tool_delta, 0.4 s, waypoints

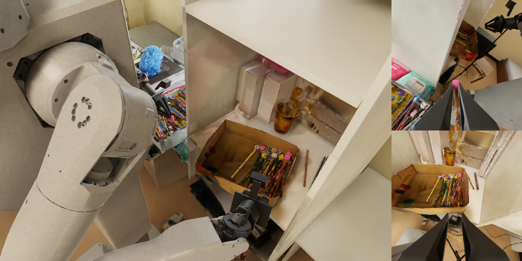R 184 711 397, 47 50 72, 86 -9 -50, 26. L -107 733 763, 69 50 -52, -38 -36 -85, 12. Camera 1053, 0 73 68, 100 0 0

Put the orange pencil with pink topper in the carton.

R500500500500500500502 L519598563504508457488
